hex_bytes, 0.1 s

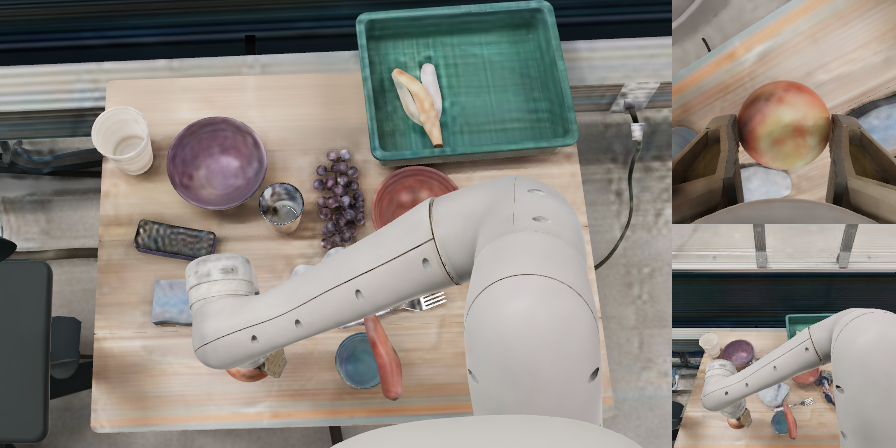R -126 1236 211, 0 100 0, -89 0 45, 82. Camera 1322, 0 95 31, 100 0 0

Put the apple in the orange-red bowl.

7AF7FA7FB818832852B34
